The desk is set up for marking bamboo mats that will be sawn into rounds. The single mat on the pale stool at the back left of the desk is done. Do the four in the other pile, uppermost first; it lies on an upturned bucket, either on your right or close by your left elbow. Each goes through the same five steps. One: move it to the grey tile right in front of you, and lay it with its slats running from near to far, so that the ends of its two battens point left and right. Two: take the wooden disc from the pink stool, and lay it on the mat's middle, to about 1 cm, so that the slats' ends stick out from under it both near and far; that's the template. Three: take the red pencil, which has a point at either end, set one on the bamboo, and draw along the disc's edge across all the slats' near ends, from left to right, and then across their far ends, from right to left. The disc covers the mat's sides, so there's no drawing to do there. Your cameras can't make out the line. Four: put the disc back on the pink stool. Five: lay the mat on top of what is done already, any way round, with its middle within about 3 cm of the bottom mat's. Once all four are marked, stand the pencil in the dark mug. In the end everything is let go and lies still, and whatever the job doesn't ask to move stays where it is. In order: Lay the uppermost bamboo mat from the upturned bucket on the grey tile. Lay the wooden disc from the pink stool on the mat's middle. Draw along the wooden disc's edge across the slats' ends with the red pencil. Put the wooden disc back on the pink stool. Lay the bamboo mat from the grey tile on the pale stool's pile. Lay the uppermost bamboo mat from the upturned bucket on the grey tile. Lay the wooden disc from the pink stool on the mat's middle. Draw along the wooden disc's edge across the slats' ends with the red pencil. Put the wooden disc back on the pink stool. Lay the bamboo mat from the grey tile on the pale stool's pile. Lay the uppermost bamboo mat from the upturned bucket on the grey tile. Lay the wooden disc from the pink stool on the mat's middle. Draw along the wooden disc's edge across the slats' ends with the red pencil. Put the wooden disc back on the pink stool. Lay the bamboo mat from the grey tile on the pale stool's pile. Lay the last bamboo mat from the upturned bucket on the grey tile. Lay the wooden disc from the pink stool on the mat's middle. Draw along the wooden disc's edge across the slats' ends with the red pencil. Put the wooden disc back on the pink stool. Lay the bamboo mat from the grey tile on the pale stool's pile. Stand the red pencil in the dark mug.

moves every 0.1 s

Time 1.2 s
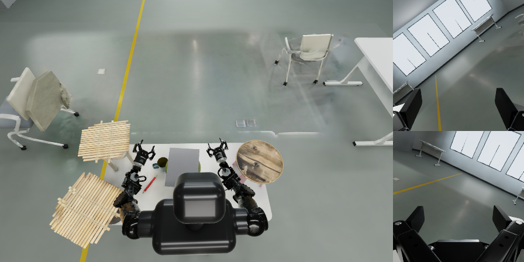C558 R530807424471503596588461528089e564763315 L416796416529493595423440519089e407764305

R502499488502501497493 L505499498500494503490
R503499476503502494493 L510499496500488505490
R506502466502502493487 L512500481499486507479
R508501463502502493491 L508502471497484509485
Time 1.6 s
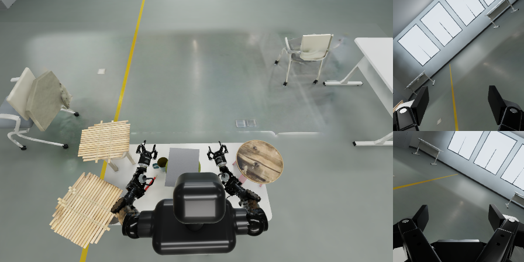C558 R530806415473502596585453524077e572766308 L419794413511495599426433505071e404766296

R509500463503502492487 L503503463496487509479
R510499463502502491491 L499504460496490508486
R512498463502502491487 L494504460497491507482
R513496464502502492491e516505462 L494504461497492507489e503508460
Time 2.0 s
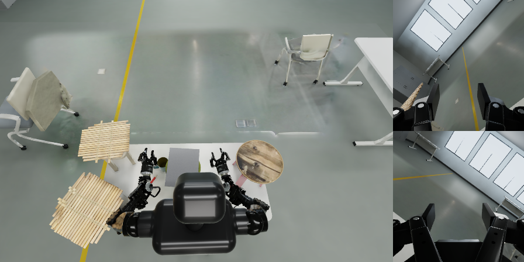C558 R534804403475500597580444520065e581767299 L419794400498499600433426498051e401768284

R514497464502502492487e512505459 L493504462497493507484e507508458
R513499463501503493491 L493506460496493505489
R514498464501503492488 L493504460496493505488
R515495465501502492492 L491501462496494506493
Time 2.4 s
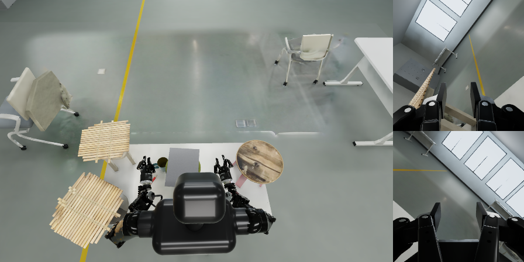C558 R540802388479499598573433515048e586767283 L416794383487502599442419494032e403769268

R516495465500502492489e508496460 L492501462496494506495e510498460
R517495466500503492492e504496457 L492500462496494507500e515499458
R518499464499504493490 L493504460494493505500
R518497466500503493494 L492502461494493505500
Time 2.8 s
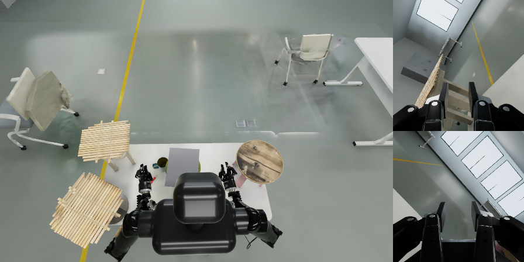C558 R545799376482500598567426512037e590765271 L413793371479506598450414494029e407768255

R521495468500503492495 L492499461495493505500
R521495468499504492500e502487463 L493499461495493505500e519490462
R521495468499504493500e499485462 L492499462495493506500e524489461
R521497467498503493500 L491502460494492504500
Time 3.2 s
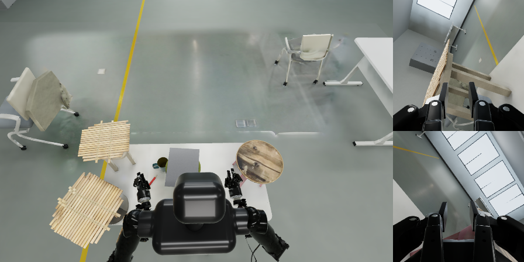C558 R554796364487501599558419508033e592759257 L411791356469509595458409495029e412764242

R522497469498503492500 L492500461494492504500
R525496470499503491500e496480467 L492498462494493505500
R526498471498503492500e494480467 L492497462494493506500e526480468
R525500471497503493500 L491497462494493506500e532479468
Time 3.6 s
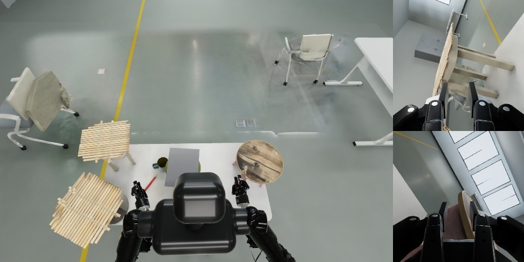C558 R566794352491504600547412507033e592751244 L407789340458513590467406498029e419756230

R526499474498503493500 L489499460494491504500
R528499476498502492500e492481476 L489497462494492505500
R530501477498503492500 L488495463493492505500
R531503478497504493500 L487495464493492505500e530472479
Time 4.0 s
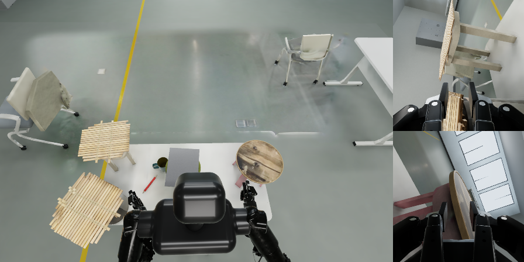C558 R576793344495506600539408507033e590744237 L403787327449516584473404502029e425748222

R532502481498504493500 L485494465493492505500e534471481
R533501482498503492500e488490486 L483495463493491505500
R534502484498504493500 L482493465493491505500
R534503485498505493500 L481492467493491505500
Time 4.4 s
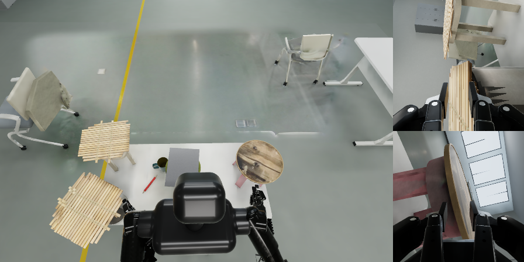C558 R592793337501508600527404507033e587740232 L397784312437519575481402509029e436736216

R535502489498504493500 L479491468493492504500e518473492
R536502491499505493500 L479491469493492504500e517473493
R536502495499505492500e490508499 L481497468494494502500
R535502498500505492500e490512501 L483503469496497500500
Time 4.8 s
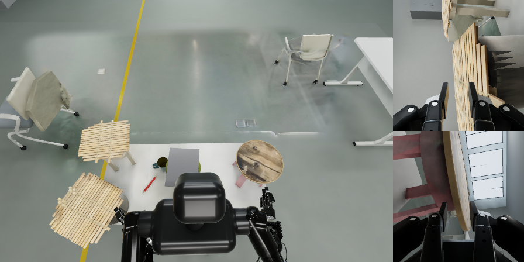C558 R605794334508509599518402508033e585740231 L390781301430522568483402514029e440727214

R535502504500505493500 L486508469496499499500
R534502508500505494500 L488509471497500499500
R521500507501503496500e492515506 L493506482
R517500508501503496500e488518506 L495509488497500499500
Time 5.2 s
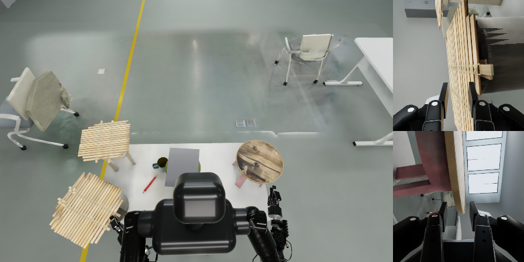C558 R618794336515508599509401507033e584745233 L385784291430525567482403517029e440721213

R517502508501504497500 L495511490
R517500509501503497500 L496511491498500498500
R513500508501502497500 L497508494
R511499507501501497500e491515507 L498507497
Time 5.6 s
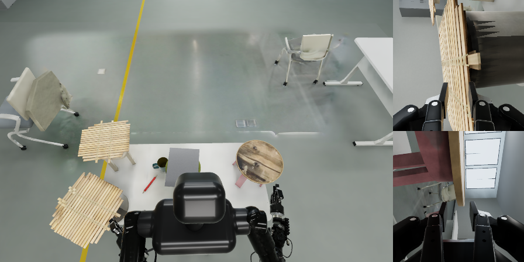C558 R624795339519507598506400506033e584749236 L384788288431528566480404519029e439721213

R510499507500501497500e488516507 L499507499
R507501505 L500506500
R505500505501502500500 L500506500
R506500505 L499505500499500500500
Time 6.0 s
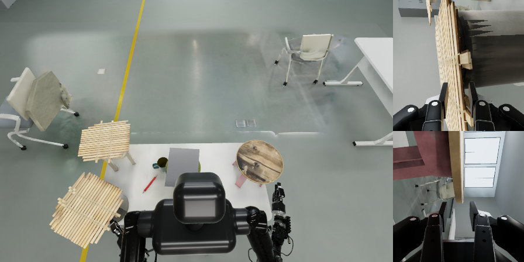C558 R627795341520506598503400505033e581754238 L384791288431529566479404520029e439723213

R506500505501501499500e493510507 L499505500
R507500504500501498500e492511507 L499505500
R503500503 L500503500
hold
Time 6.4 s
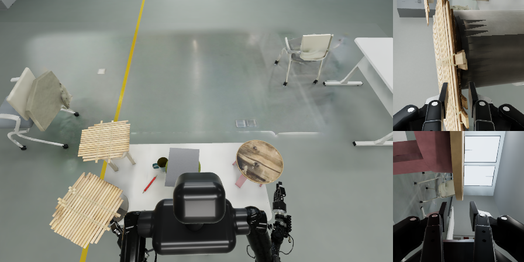C558 R629795342522506597501400506033e579756240 L384792288431529566479404520029e439724213

hold
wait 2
L496500502503503502500
L492500504505506505500
L489501504504504505500
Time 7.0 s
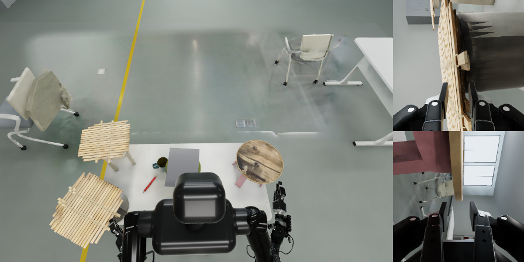C558 R629795343522505597501400505033e579756240 L382792289433523571485403518029e441727214

L488501505504502503500
L492500504503501501472
L497500502501500500472
L500500500500500500484
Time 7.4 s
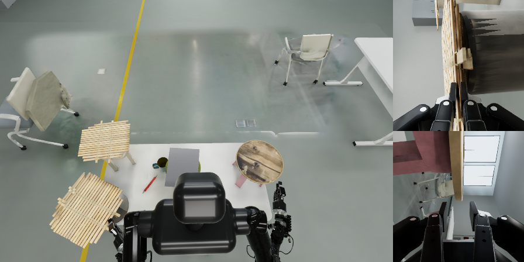C558 R629795343522505597501400505033e579756240 L379792290434520572487402515009e442730214

L500500500500500500492
L500500500500500500492
L500500500500500500492
L502495507501497501492
L505489514502494502492
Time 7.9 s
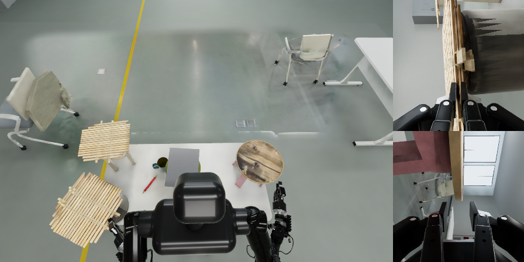C558 R629795343522505597501400505033e579756240 L379792290433520571487402515009e443731214

L507486520503493502492
L506485520503492503493e500512503
L507484521504492503493e496515504
L507483522504493503493
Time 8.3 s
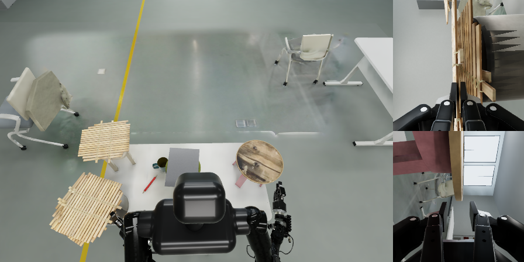C558 R629795343522505597501400505033e579756240 L382786298423514563490401510008e444736216

L506483523505494503493
L505483524505495503494
L503484524505500504494
L501487522504503504494
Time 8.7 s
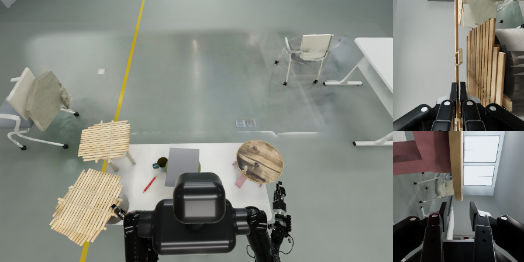C558 R629795343522505597501400505033e579756240 L383780307420508560494400505007e443743219

L500490517503503504494
L500492512503502503494
L500494510502502502494e503506503
L500494508501502502494e504505503
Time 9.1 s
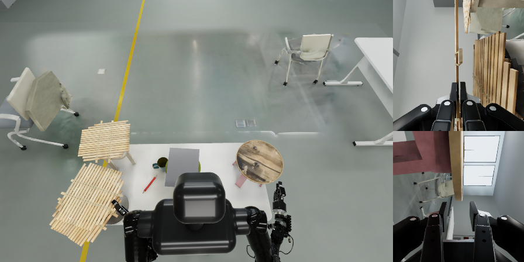C558 R629795343522505597501400505033e579756240 L384778312422503563498400503007e442746220

L500495507502501502494
L499494508502501502494
L500494508
L500494508502502502494
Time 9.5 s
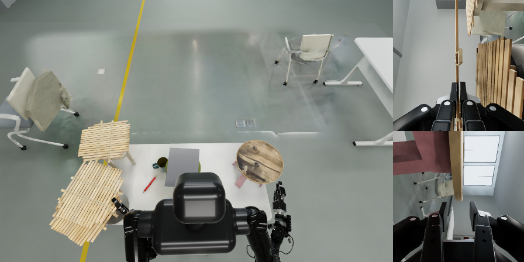C558 R629795343522505597501400505033e579756240 L383777314423502563499400502007e442748221

L500495506
L500497503
L500498501
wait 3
L505497508500507501494
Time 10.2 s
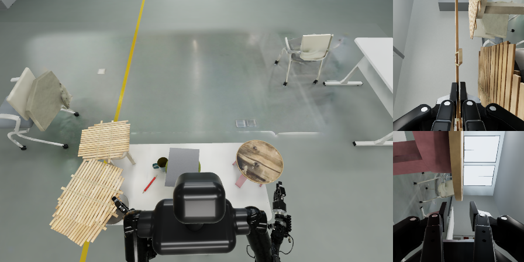C558 R629795343522505597501400505033e579756240 L383776315424500564500400500007e441749222

L511495515500513501494
L516495518500518501494
L518496519500520501494e481489495
L520496518500520502494e481489496
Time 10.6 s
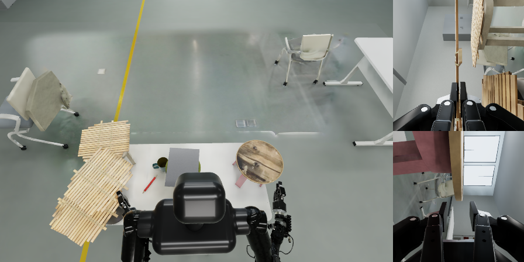C558 R629795343522505597501400505033e579756240 L391773324443498582501400498007e432745220

L521498517499520502494
L523499517500521501494
L525500516500521501494
L527501514500520501494
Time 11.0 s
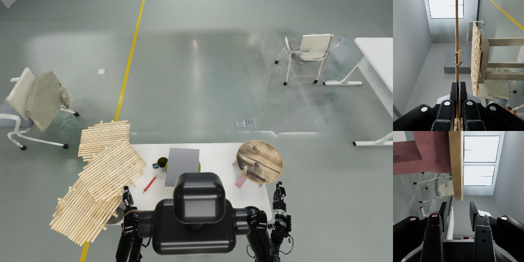C558 R629795343522505597501400505033e579756240 L401773331470497595502400498007e422742220

L528500514500520501494e484498504
L528501512500521500494e488500504
L527503510500520500494
L526503508500520501494
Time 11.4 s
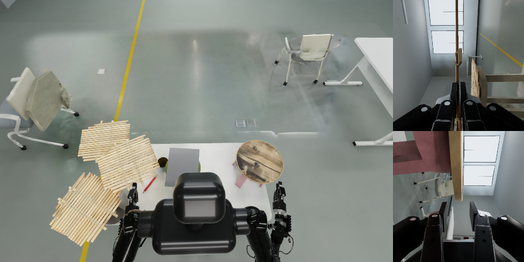C558 R629795343522505597501400505033e579756240 L411774336495497600501400497007e416741221

L527502507501520500494
L526502505501521500494e486505509
L527502505500521500494e489507510
L524503505500519500494
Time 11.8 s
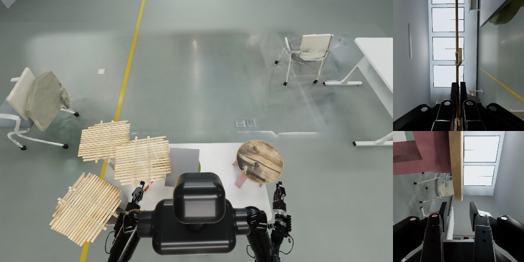C558 R629795343522505597501400505033e579756240 L422775338524496597500400496007e409742225

L526503505500520501494
L527503505500520501494
L527503504500521501494e487513519
L525503504500521501494e490515520
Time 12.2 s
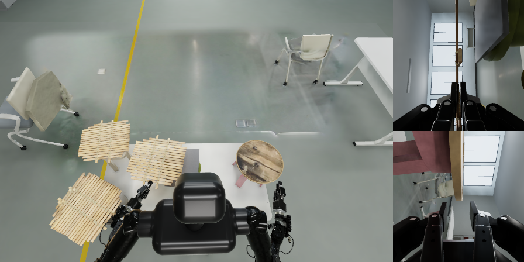C558 R629795343522505597501400505033e579756240 L435777339555498584500400497007e401746233

L522503505500519501494
L522503503499520501494
L522504501499520501494
L518507501499519502494e487511529
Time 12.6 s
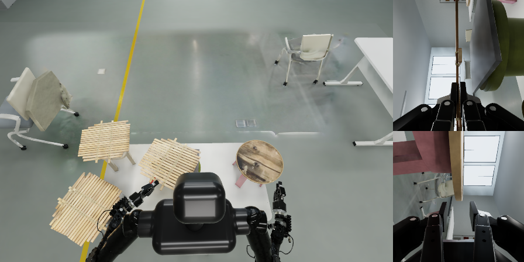C558 R629795343522505597501400505033e579756240 L444779340574500568500400499007e395749242

L515510501498518503494e488510530
L508513502497510503494
L502513503498503503494
L501513501498501503494
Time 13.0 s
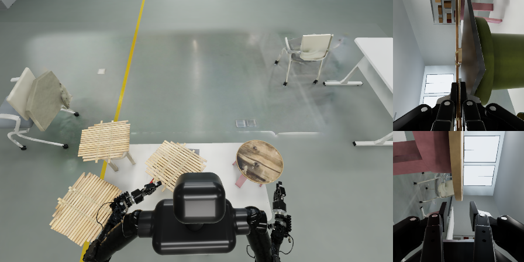C558 R629795343522505597501400505033e579756240 L448785340583506555505400503007e392752250

L501510500498501502494
L501509500499500502494
L500510499498500502494
L500510500498500502494e496497504
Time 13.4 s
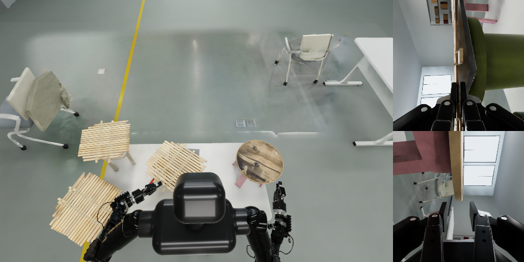C558 R629795343522505597501400505033e579756240 L448787340584508554507400504007e392753250

L500510500498500502494e495497504
L499510499498500503494
L499507499499500502519
L500505499499500501519
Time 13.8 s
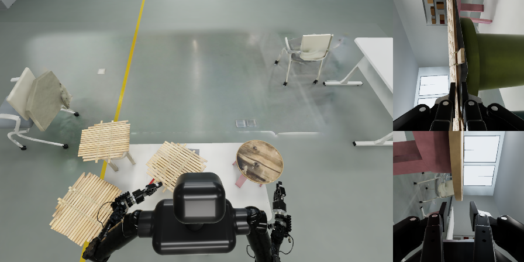C558 R629795343522505597501400505033e579756240 L448790340583511554510401505016e390752252

L500503500499500500515
hold
hold
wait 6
L499499501501493500500
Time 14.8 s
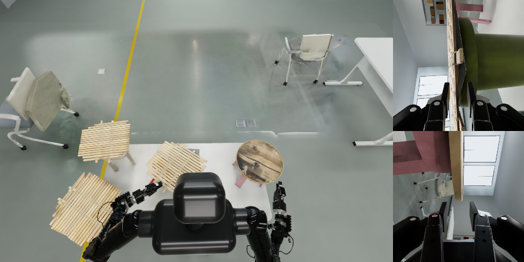C558 R629795343522505597501400505033e579756240 L448790341582511556510401506025e391752251

L498499502502487499500
L498499500501483498500
L498499500501481498500
L498498500502480498500
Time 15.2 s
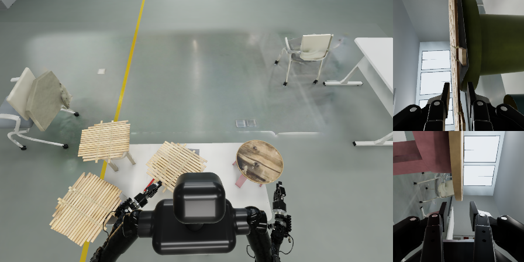C558 R629795343522505597501400505033e579756240 L446790342567508574507400505025e399753241

L498499500502480498500e537506470
L497499500502480498500e540506473
L496498501502479497500
L497498501502480497500
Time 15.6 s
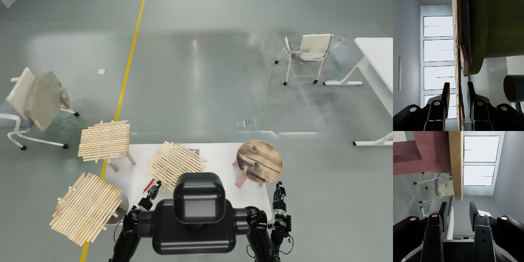C558 R629795343522505597501400505033e579756240 L445789342544504590504400503025e414755232

L498498501502480498500
L497498501502480498500
L497497501502480498500
L497497501502481498500e518502497
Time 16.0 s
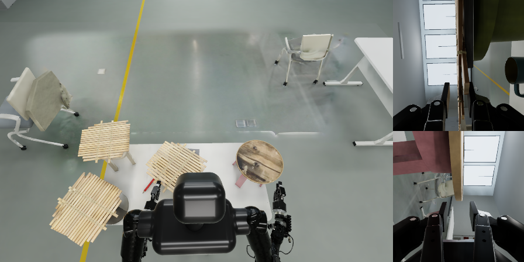C558 R629795343522505597501400505033e579756240 L443789343517501599502400501025e428756228

L497497501503483498500e509503501
L498499500502492500475
L499499501501498500475
L499499501500500500486
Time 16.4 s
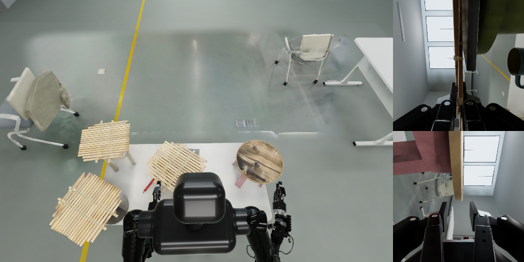C558 R629795343522505597501400505033e579756240 L443789343507500600500400500007e430757228

L499499501500500500494
L499498500500500500494
L499498500500500500494
L497489504501504500494
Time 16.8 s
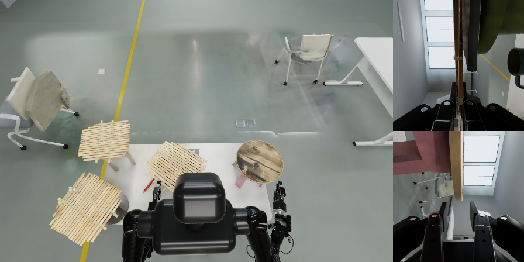C558 R629795343522505597501400505033e579756240 L443788343508500600500400500007e428757228

L496480507501508500494
L496479513501514501494
L496484517500518501494e448497519
L496488520501521501494e446500527
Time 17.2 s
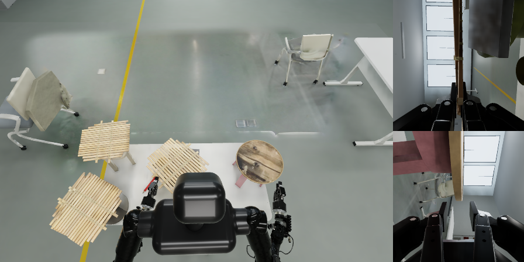C558 R629795343522505597501400505033e579756240 L441782349527500596499400500007e414756232

L498491521502522502494
L498496522501521502494
L499498523501520501494
L500497525501520501494
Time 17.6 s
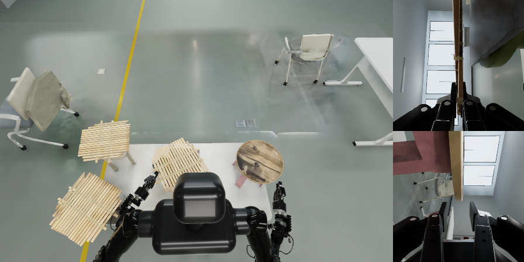C558 R629795343522505597501400505033e579756240 L441782356554500584499400501007e399757246

L501496526502520501494
L504495527502520501494
L505495527502520501494
L506495527502519501494
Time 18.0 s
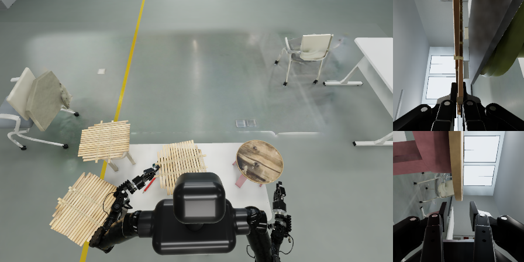C558 R629795343522505597501400505033e579756240 L443782365576501565500400501007e391758265

L506497528501519502494
L504508520498512506494
L501516513496504510494
L501520502495501508494
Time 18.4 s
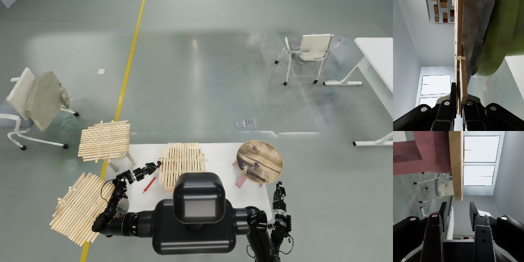C558 R629795343522505597501400505033e579756240 L444787372584510553508400505008e390758279

L501518500496500506494e494492505
L500512499498500504521e494492504
L498505500499500503521
L499501500500500501517
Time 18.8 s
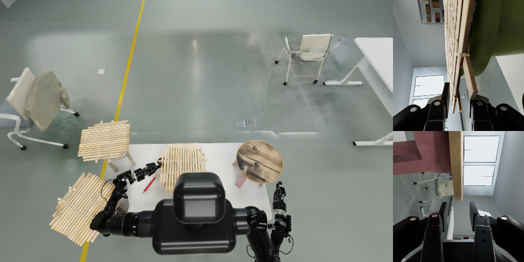C558 R629795343522505597501400505033e579756240 L444790371583515553512401508026e388756280

hold
hold
hold
hold
L491501500
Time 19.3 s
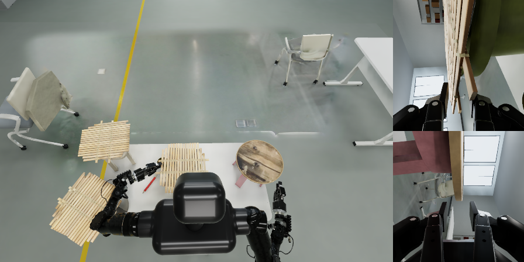C558 R629795343522505597501400505033e579756240 L444790371583515553513401508028e388756280

L483500500
L479499501499500502500
L482497501
L485496501499500502500
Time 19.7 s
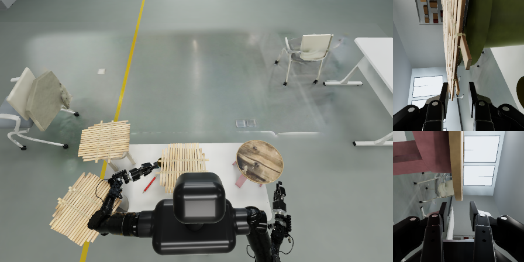C558 R629795343522505597501400505033e579756240 L437790371584517552514401509028e386754281

L488497500e491488503
L490497501e492488503
L490498501500499502500
L491497501
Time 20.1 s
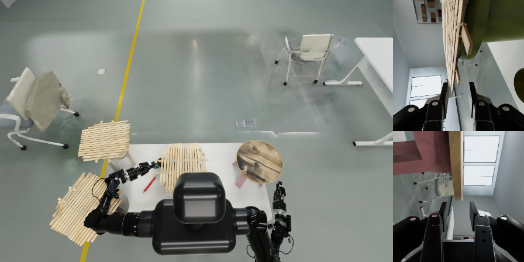C558 R629795343522505597501400505033e579756240 L434789371583518553516402509028e384750282

L492498500499500501500
L492498500
L494498501499500501500
L497499500e497494502
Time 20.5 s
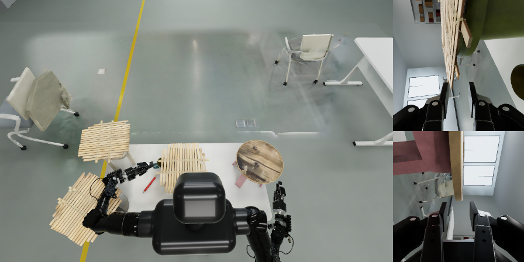C558 R629795343522505597501400505033e579756240 L431789371583520552517402511028e383749282

hold
hold
hold
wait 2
R497500505503500499500
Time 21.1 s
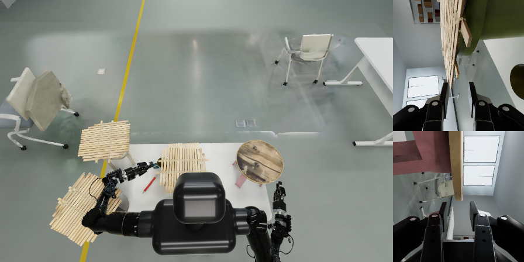C558 R629794343522505598501400504033e579757240 L431788371583521552517402511028e382748282

R494500511506500499500
R493501514504500500500
R493501513
R493500512e492509507
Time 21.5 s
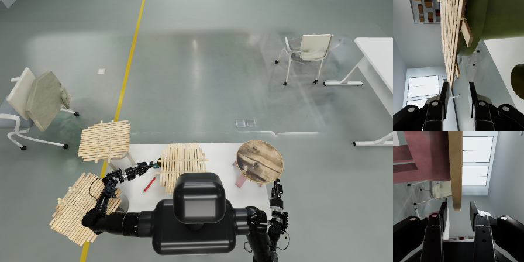C558 R627795347522500598500400500033e578759243 L431788371583520552517402511028e382748282

R493500512e491509507
R496499507501501500467
R498500502501500500467
R500500500500500500479
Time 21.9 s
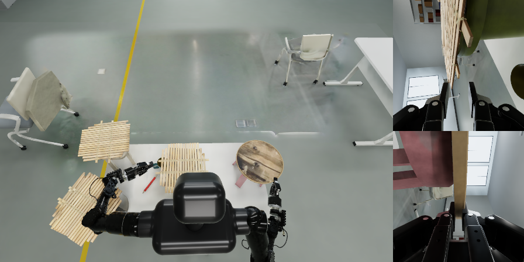C558 R625795350522500598500400500011e576762245 L431788371583520552517402511028e382748282

R500499500500500500490
R500499500500500500490
R500499500501500500490
R500490500
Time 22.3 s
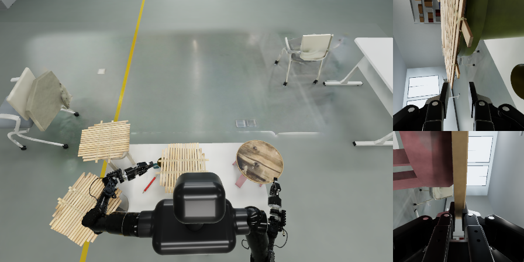C558 R625794350522500598501400500011e576761244 L431788371583520552517402511028e382748282

R500482500
R501477499
R501478499
R500485500
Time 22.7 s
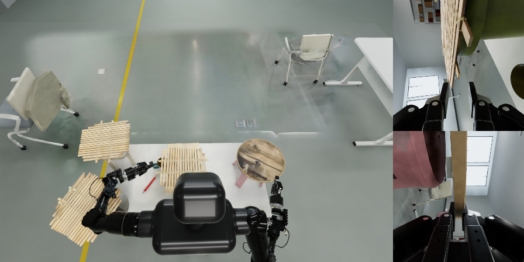C558 R625787350521500598501400500011e575760242 L431788371583520552517402511028e382748282

R500493500
R501498500
R501498500
R501498500
R501498500
R501498500
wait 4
R489498503500498500490 L495503500500502506500
